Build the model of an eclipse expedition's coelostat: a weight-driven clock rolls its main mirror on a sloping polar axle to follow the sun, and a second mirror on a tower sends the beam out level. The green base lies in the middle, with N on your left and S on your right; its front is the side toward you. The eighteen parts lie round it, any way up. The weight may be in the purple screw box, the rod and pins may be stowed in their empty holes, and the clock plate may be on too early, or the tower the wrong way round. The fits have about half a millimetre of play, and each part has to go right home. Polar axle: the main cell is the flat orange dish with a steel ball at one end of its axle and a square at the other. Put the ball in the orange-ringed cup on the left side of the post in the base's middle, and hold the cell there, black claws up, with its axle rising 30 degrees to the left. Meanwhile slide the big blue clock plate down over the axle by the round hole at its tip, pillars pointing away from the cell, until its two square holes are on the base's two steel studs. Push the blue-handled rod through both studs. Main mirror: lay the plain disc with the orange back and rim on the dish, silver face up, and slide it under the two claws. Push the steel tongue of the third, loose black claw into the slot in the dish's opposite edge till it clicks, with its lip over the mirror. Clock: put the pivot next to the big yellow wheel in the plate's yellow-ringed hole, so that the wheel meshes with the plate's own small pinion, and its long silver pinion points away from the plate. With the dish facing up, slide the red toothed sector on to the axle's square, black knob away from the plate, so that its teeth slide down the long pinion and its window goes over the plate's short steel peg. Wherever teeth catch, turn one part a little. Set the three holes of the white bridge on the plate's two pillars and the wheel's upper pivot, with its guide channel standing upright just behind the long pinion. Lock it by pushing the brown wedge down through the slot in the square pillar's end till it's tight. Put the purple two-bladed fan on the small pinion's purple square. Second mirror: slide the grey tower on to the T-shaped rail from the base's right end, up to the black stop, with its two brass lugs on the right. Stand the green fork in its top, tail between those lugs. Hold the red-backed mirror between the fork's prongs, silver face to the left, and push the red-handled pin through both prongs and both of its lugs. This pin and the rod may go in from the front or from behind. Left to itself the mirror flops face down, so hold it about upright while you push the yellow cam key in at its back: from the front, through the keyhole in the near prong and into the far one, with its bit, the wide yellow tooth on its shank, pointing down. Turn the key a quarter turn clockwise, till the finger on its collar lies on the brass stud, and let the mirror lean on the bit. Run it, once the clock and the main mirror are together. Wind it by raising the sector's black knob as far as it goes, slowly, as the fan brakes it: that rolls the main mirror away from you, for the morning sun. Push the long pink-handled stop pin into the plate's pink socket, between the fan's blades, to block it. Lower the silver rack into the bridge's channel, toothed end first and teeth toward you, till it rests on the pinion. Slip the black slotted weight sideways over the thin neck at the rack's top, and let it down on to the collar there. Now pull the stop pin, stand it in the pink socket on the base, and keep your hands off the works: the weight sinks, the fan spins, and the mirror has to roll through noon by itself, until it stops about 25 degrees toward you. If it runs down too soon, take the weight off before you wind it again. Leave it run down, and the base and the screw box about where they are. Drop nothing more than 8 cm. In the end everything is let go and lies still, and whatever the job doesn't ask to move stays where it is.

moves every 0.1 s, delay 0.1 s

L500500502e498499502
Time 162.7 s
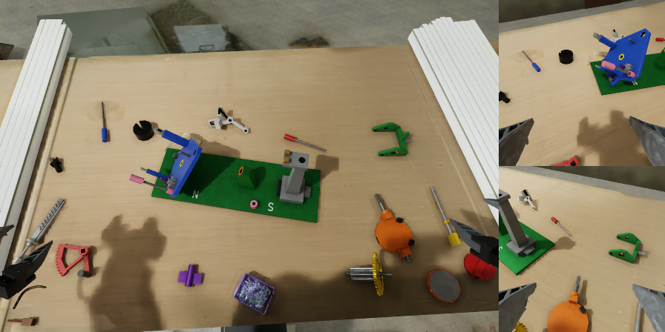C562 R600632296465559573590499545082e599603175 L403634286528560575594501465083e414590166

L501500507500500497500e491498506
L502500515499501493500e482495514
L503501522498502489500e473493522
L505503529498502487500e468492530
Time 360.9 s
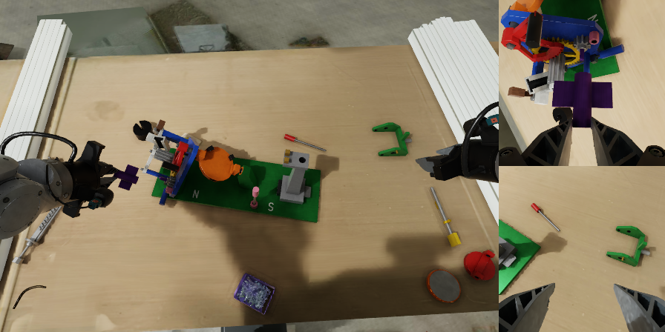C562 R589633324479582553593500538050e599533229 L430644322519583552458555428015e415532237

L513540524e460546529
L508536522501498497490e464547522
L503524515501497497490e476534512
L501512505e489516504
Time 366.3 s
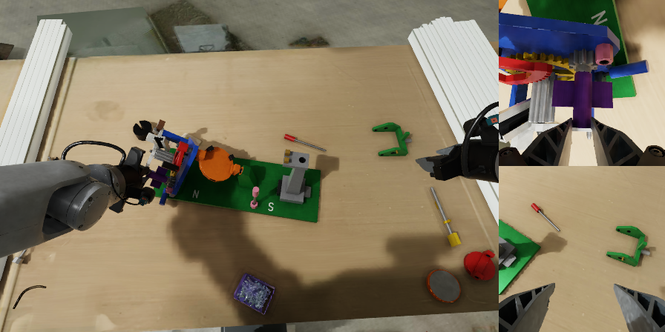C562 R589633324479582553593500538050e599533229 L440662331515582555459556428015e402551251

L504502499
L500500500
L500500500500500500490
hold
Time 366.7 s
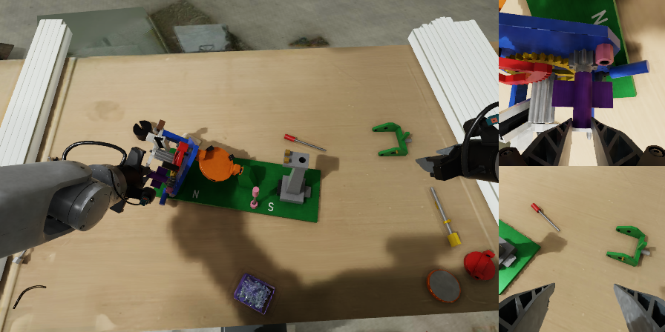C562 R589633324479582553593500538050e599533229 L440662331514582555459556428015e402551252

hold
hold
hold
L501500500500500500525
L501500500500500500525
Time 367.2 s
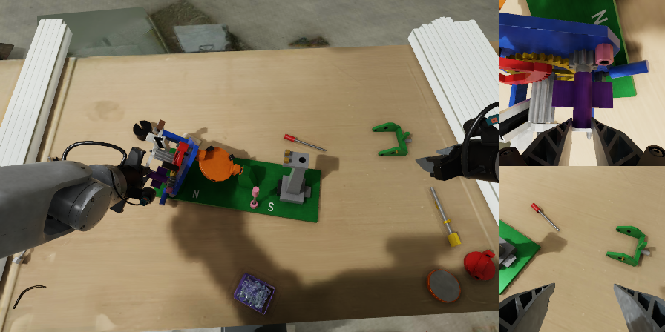C562 R589633324479582553593500538050e599533229 L440662331514582555459556428017e402551252

L500500500500500500520
hold
hold
hold
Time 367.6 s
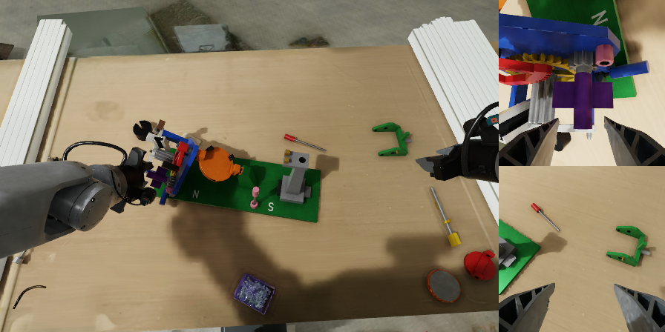C562 R589633324479582553593500538050e599533229 L440662331514582555459556428039e402550251

hold
L499495497
L498490493
L498487492
L498486492
L498484490500500500508
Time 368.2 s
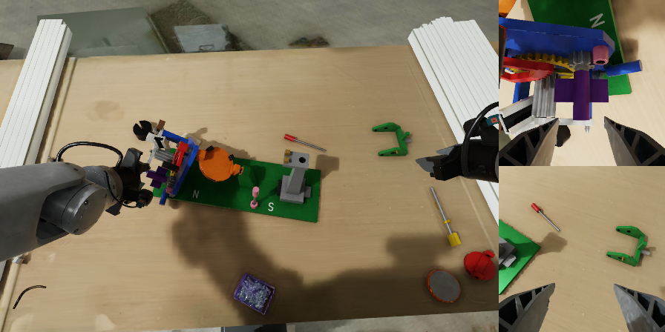C562 R589633324479582553593500538050e599533229 L439659328514582555459555428039e402548247

L498482489500500500508
L497481489501500500508
L497480489
L498488493
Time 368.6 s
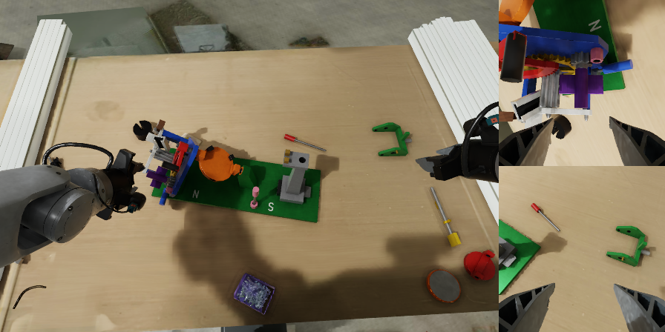C562 R589633324479582553593500538050e599533229 L438652323514582555459555428048e402544240

L499495499
hold
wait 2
R508517487495500498500e500500504
R529554452483501493500e500500515
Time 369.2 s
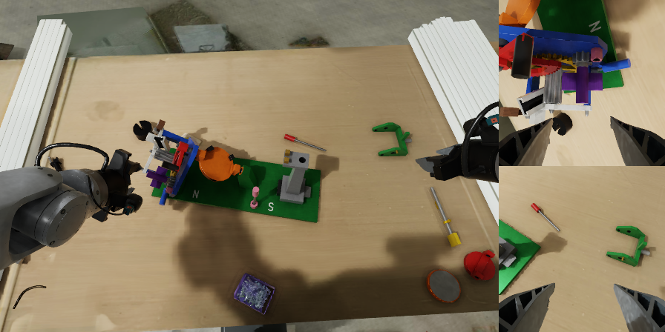C562 R590634324479583552592499538050e599533230 L438650322514582556459556428049e402543237

R548588405469502488500e499501527
R555593370462501486500e498502533
R532553413476501492500e498502522
R525533422479501493500e498502519
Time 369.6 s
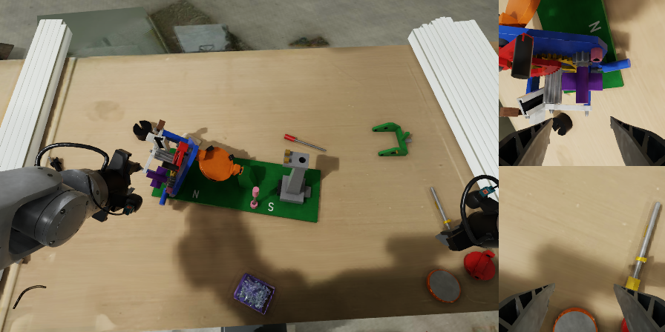C562 R607663289493598518593499538050e598534238 L438650322514582556459556428049e402543237

R522523432482499494500e498502515
R511514455488500497500e499502510
R502503489
hold
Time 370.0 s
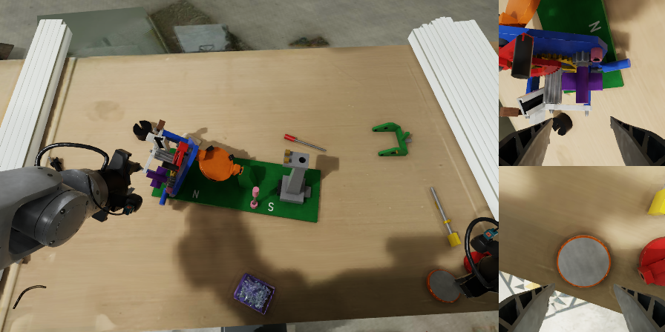C562 R613671268499600499592501538050e598535243 L438650322514582556459556428049e402543237

hold
hold
R500506499500500500514
R500512500500500500514
R499510500500500500508
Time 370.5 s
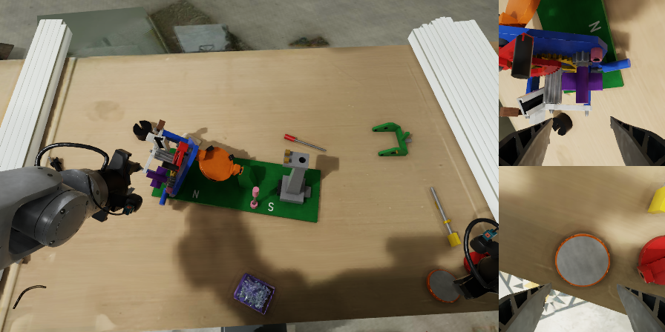C562 R613672268500600499592500538059e599536243 L438650322514582556459556428049e402543237

R499510500500500500515
R499513500500500500514
R499510499500500501508
R499510499500500500507
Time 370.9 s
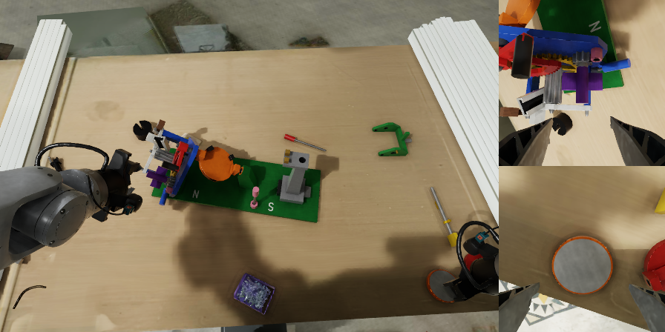C562 R613676268500600499592500538077e602539245 L438650322514582556459556428049e402543237

R500513500500500500506
R498510500
R499510500
R500512501
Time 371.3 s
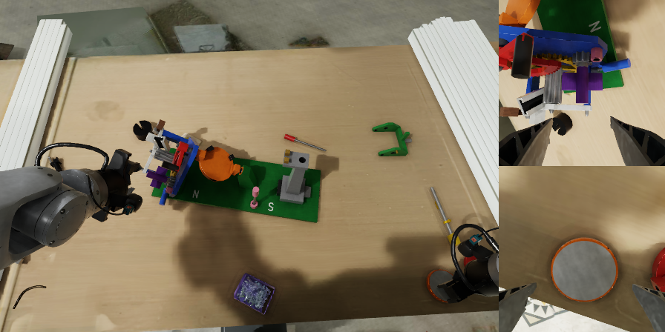C562 R613680268500600499592500538082e605542246 L438650322514582556459556428049e402543237

R500515499
R500514499
R499514500
R499514500
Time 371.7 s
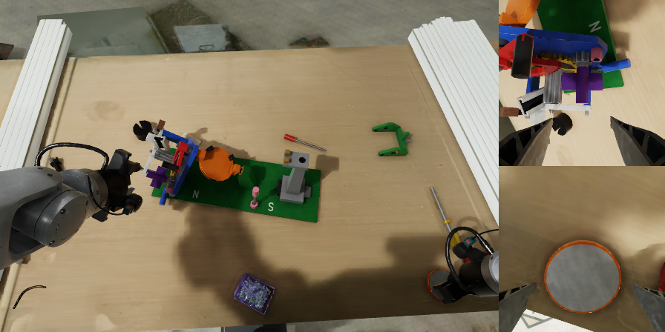C562 R613685268500600499592500538082e608546247 L438650322514582556459556428049e402543237

R499509499
R500504499500500500460
R500501501500500499460
R500500501500500500460
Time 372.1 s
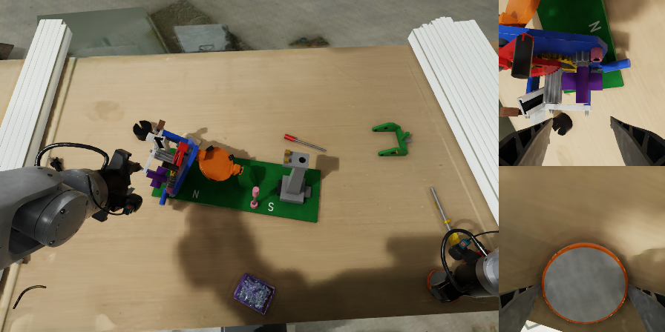C562 R613688268501600499592500538072e609549247 L438650322514582556459556428049e402543237

R500500501501500500460
R500501500501500500460
R500489499
R500478499
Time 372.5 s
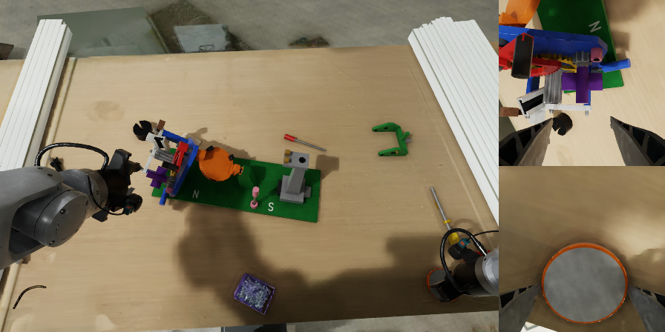C562 R613687268501600499592500538072e609548247 L438650322514582556459556428049e402543237

R502471502
R503470502
R502481502
R502493502
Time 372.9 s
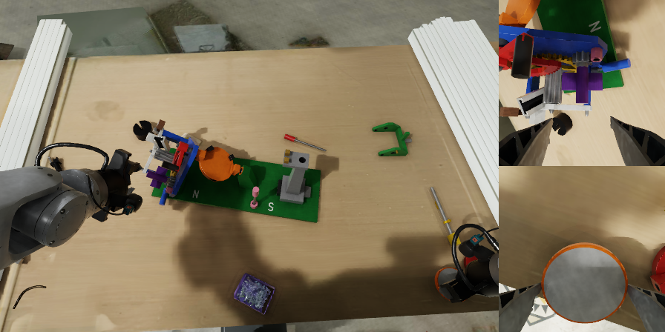C562 R613678268501600499592500539072e603540245 L438650322514582556459556428049e402543237

hold
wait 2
R499499503e500500500
R498496512501498501490e499499502
R494492526503495501490e497498504
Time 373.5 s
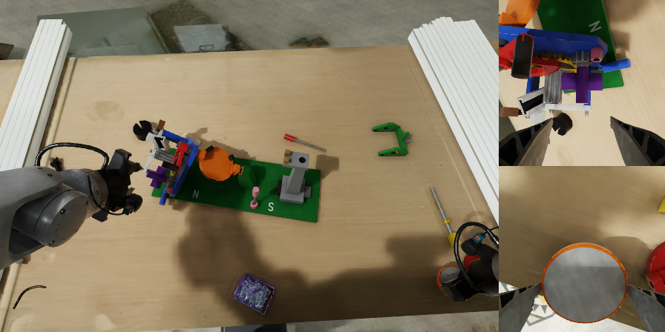C562 R612677269500600499592500539072e602539245 L438650322514582556459556428049e402543237

R492488539504492501490e495497507
R485484548505490502490e493497509
R480479557506488502490e491496510
R471475563507486503490e490495512
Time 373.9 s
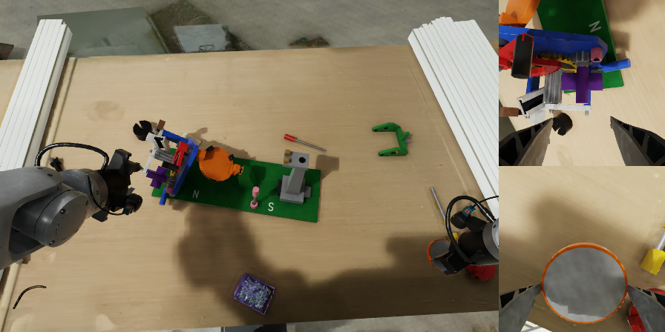C562 R607671285497600505587500549072e600538248 L438650322514582556459556428049e402543237

R461470567507485503490e488495513
R451466566507484504490e487495514
R441462564507482505490e486495514
R433459558507481506490e486496514
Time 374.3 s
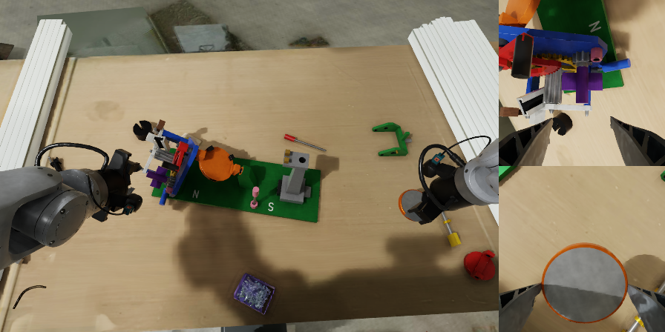C562 R590659311489599513575500566072e595536252 L438650322514582556459556428049e402543237

R425456551507481507490e485496514
R419454542506481508490e485496514
R415454532505480508490e485497514
R415454522504481508490e485498513
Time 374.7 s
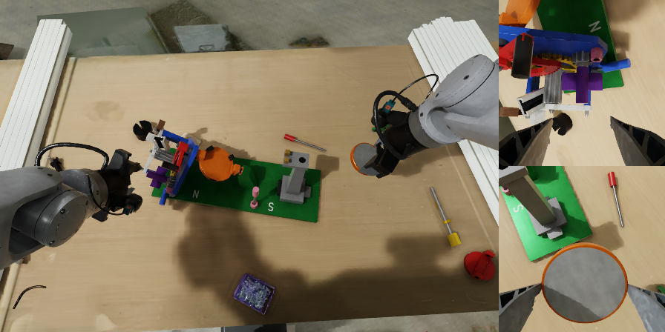C562 R559641330474595516554500584072e590534257 L438650322514582556459556428049e402543237

R418455512504482508490e486498512
R423457504503483508490e487498510
R430460498502485508490e488499510
R441465494501487507490e490500508
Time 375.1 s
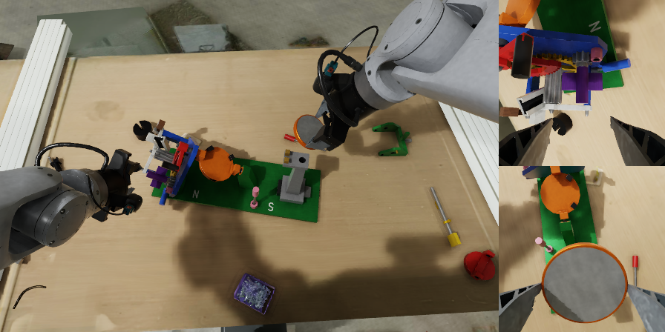C562 R527623334460591512532501595072e585534262 L438650322514582556459556428049e402543237

R452471492501489505490e492500507
R465479492501492504490e494500505
R479488495500495503490e496500503
R492495498e498500502
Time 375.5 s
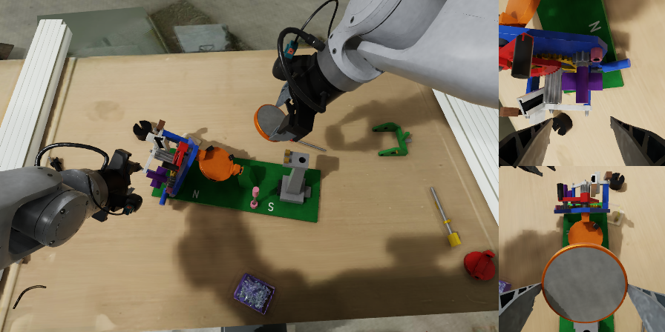C562 R510613331453588507519502598072e582533264 L438650322514582556459556428049e402543237

R498499500
hold
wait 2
R492511504e492501508
R476543512500499499490e473507526
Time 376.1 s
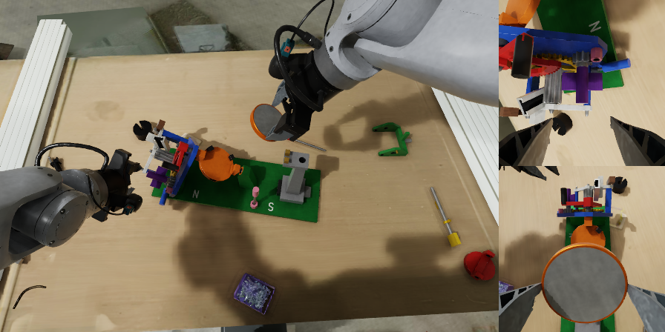C562 R508612331451587507518502598072e579534266 L438650322514582556459556428049e402543237

R458581515e450517546
R447607506498499498490e436530554
R449605493498499498490e438537547
R465576487498499498490e456530531
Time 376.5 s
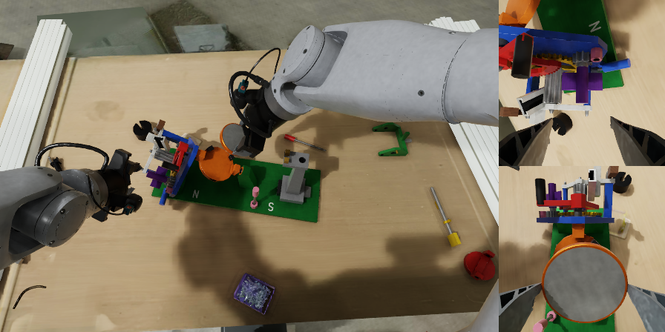C562 R491641337451586509518501598072e564540280 L438650322514582556459556428049e402543237

R485536490e479515513
R497510498
R501501502
hold
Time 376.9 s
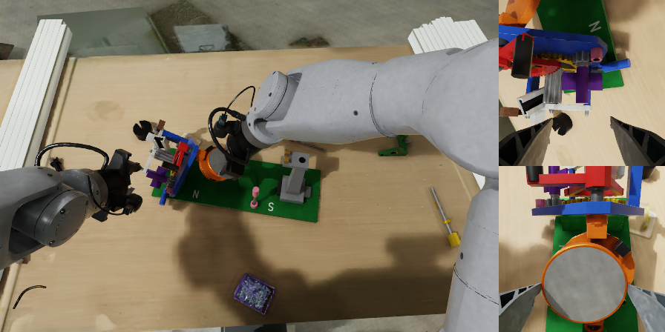C562 R484655333452587506517502598072e554547287 L438650322514582556459556428049e402543237

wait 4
R497506501e496504503
R491517502e490511508
R489520501e488514509
R494513498e493508505
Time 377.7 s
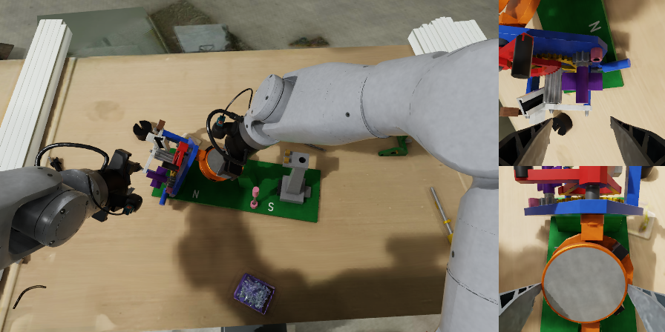C562 R483659335452587507518502598072e552549288 L438650322514582556459556428049e402543237

R498504499
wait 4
R499501500
R499502500
R498503501
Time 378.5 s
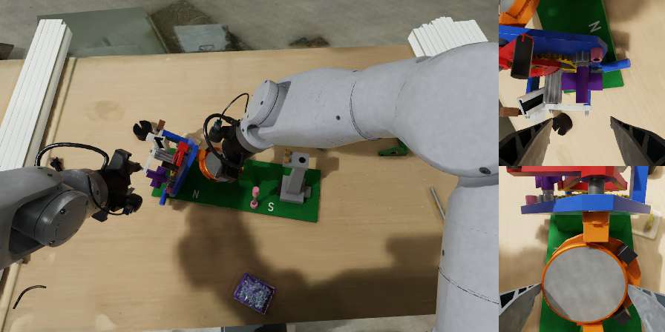C562 R481661334452587507518502598072e551551289 L438650322514582556459556428049e402543237

R498503501
hold
R500500500
hold
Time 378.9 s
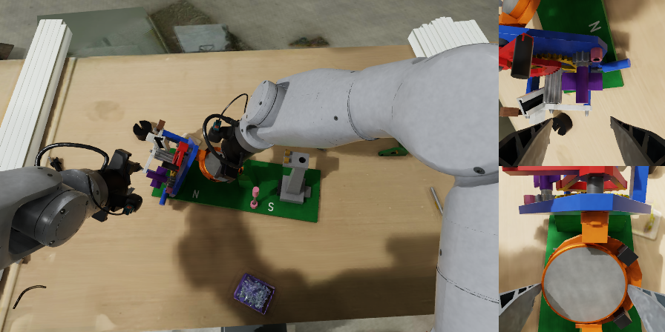C562 R481662335452587507518502598072e550552290 L438650322514582556459556428049e402543237

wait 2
R500500500500500500514
R500500500500500500512
R500500500500500500511
hold
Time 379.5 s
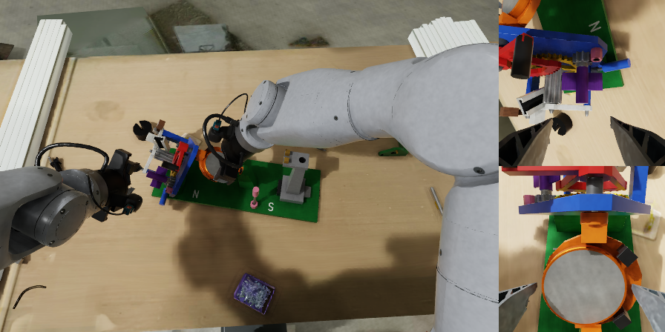C562 R481662335452587507518502598081e550552290 L438650322514582556459556428049e402543237

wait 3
R500500501
R500500502
R501500503
R501501502
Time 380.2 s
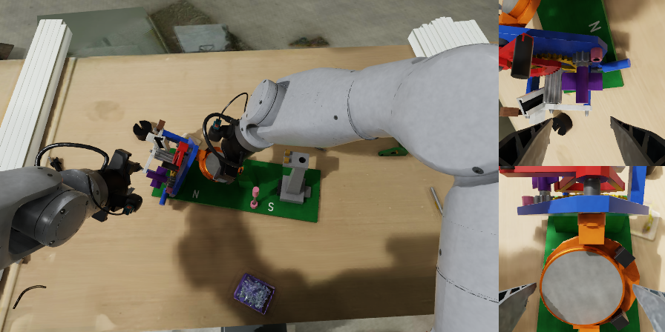C562 R481662335452587507518502598082e550552290 L438650322514582556459556428049e402543237

R501501502
R501501503
R501500503
R502500502
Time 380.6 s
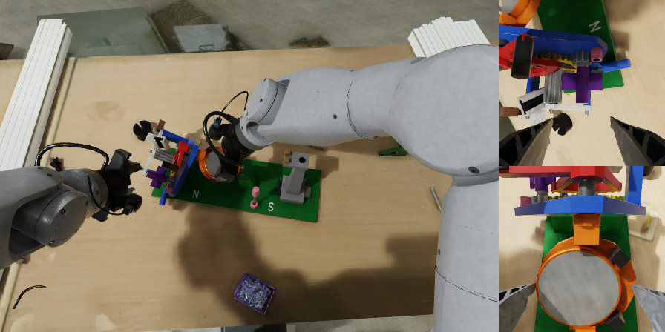C562 R481662336451587507518502598082e550552290 L438650322514582556459556428049e402543237

R502501503
R502501504
R502501504
R501500502
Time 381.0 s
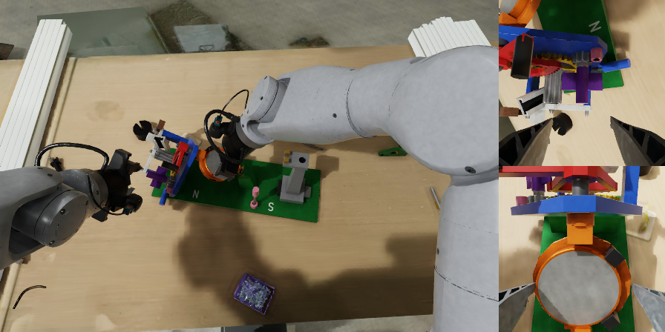C562 R481662337451587507518502598082e550553291 L438650322514582556459556428049e402543237

R501500502
R501500503
R502501504
R502501503
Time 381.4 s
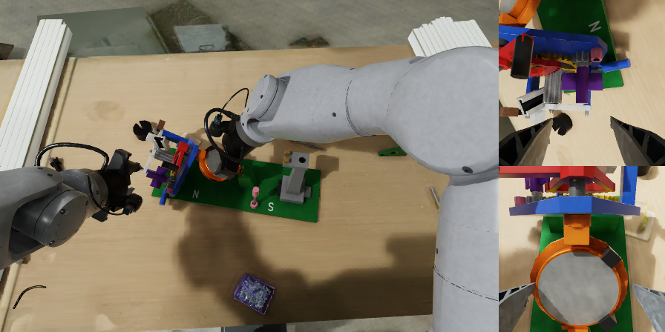C562 R481662338451587506517503598082e550553291 L438650322514582556459556428049e402543237

R502501503
R502500503
R502500503
R502500503
R502500503
R502500502
R502500502
R502500502
R502500502
R502500502
R502500502
R501499499
R501498497
R504491496
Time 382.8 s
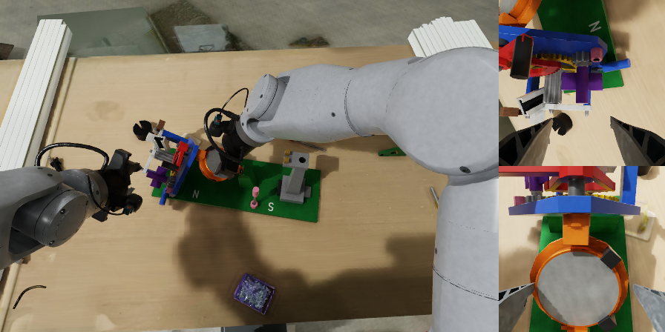C562 R481662338452587507517502598083e550553291 L438650322514582556459556428049e402543237

R507485495
R508475496
R509469497
R507461499
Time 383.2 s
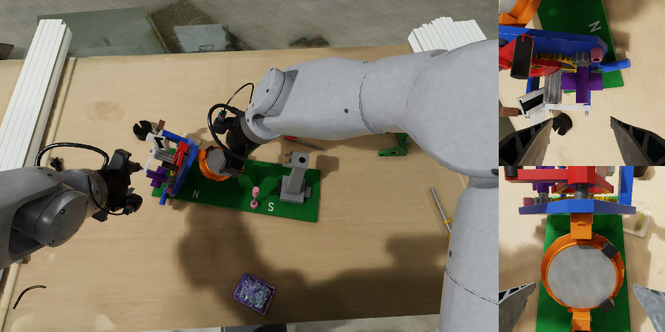C562 R485656337452588507518502598083e553548288 L438650322514582556459556428049e402543237

R506458498
R502472499
R498488498
R497498496
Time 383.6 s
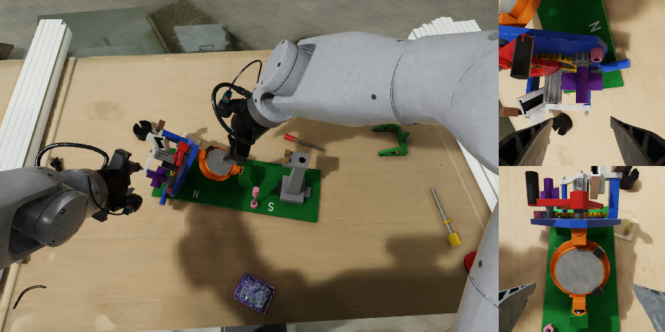C562 R487644337452588508518501598083e556542283 L438650322514582556459556428049e402543237

R497499497
R497499497
R497499497
R497499497
R497499497
R497499497
R498499497
R499499498
hold
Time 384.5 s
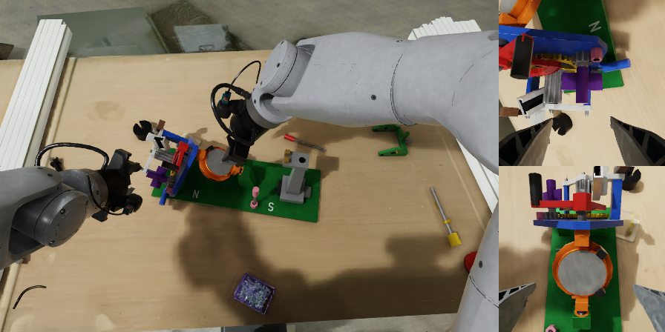C562 R487644337452587507518502598083e556542282 L438650322514582556459556428049e402543237

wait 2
L492504502500500502500e500501503
L470513510499500509500e501502513
L442526517498500518500e503506526
L419535522498502526500e504511537
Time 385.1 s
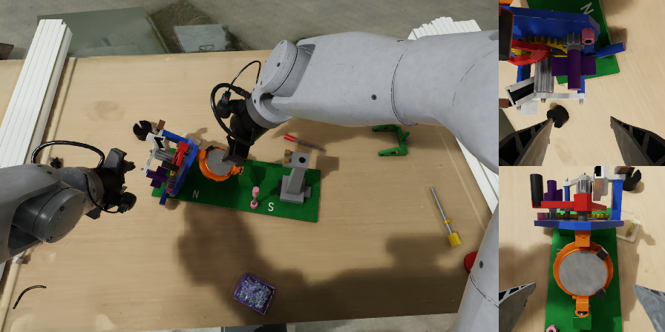C562 R487644336452587507518502598083e556542282 L429653325506583555453551428049e403544240

L407539521497504531500e505517543
L404538519496506533500e505522545
L412534517495508532500e506527543
L426529514495509529500e505528538
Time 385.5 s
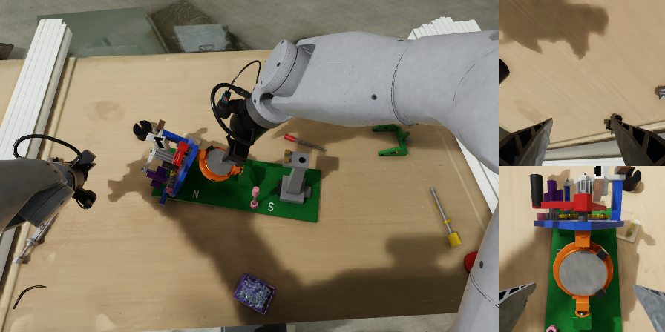C562 R487643336452587507518502598083e556542282 L393667335474580554431524432049e404550256

L446522510496509523500e504525529
L469515505497506513500e503517517
L488507502498502505500e501507507
L498502501
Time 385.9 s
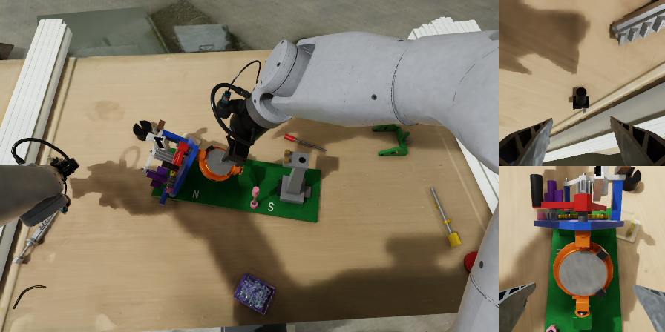C562 R487643336452587507518502598083e556542282 L374674338459573554421500439049e406558266

hold
hold
hold
L500501501499500499500e500500500
L497501503495500498500e502499502
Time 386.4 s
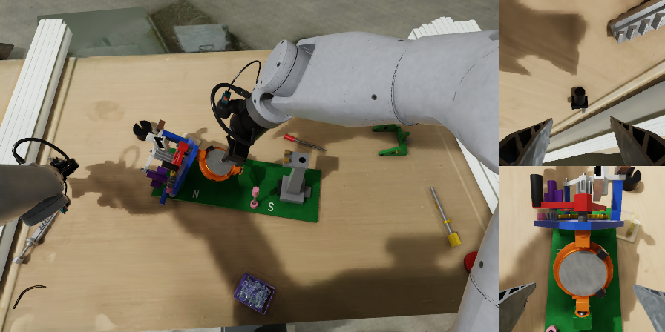C562 R487643336452587507518502598083e556542282 L373674339458574553421500439049e406559266

L494499506492500496500e504498503
L494495509491500494500e505497504
L495493510491500493500e506497504
L497491510493500494500e505497504
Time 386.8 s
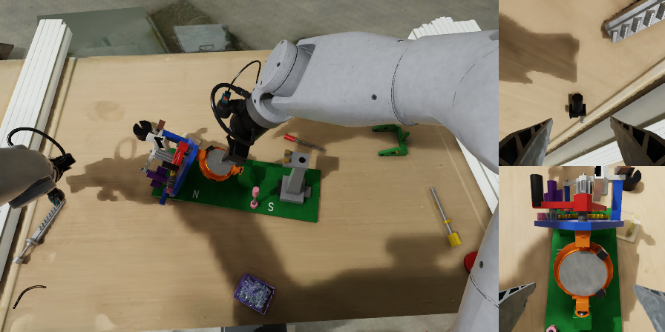C562 R487643336452587507518502598083e556542282 L372675340464583543421498439049e407558267

L499492507496500496500e504498502
L500496503e502499501
L500498502
hold
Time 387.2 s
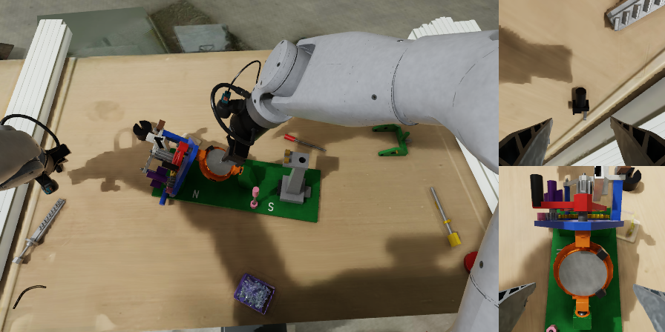C562 R487643336452587507518502598083e556542282 L372673342469587539420498440049e409557268

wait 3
L498505502500500500491
L496510505500500500491
L496515505500499500494
L496515505
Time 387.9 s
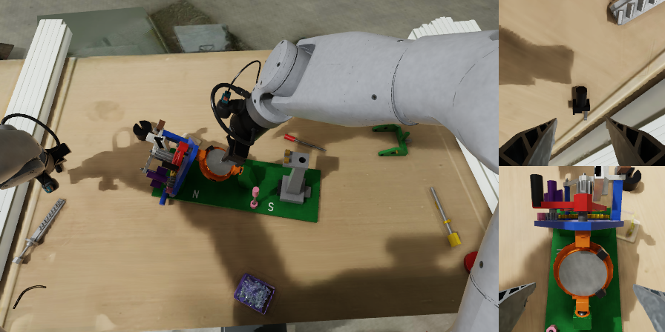C562 R487643336452587507518502598083e556542282 L371674343468587539421498439041e409559270

L496514505
L495514505
L495514505
L496513503
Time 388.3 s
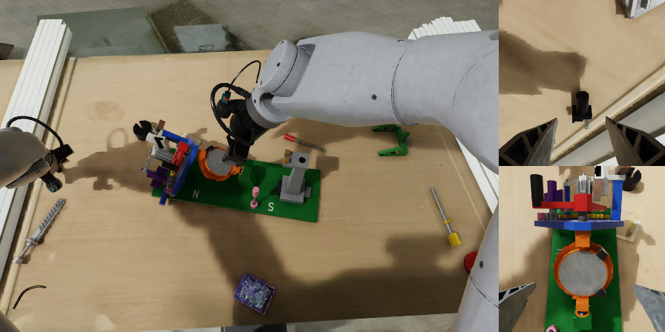C562 R487643336452587507518502598083e556542282 L369680346468586539421498439041e409565273

L497512504
L496513505
L497510503
L497510502
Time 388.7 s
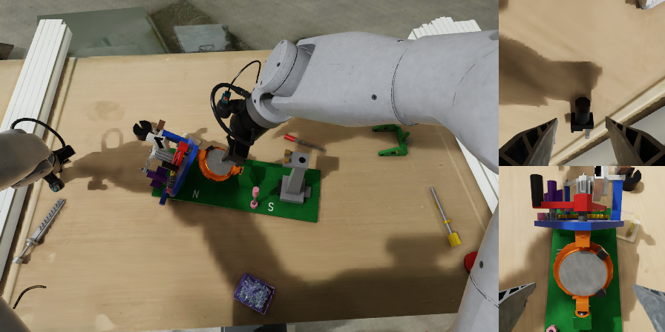C562 R487643336452587507518502598083e556542282 L367684348468586539421498439041e409569275

L497511504
L498509503
L500505501499500500460
L501501500500500500460
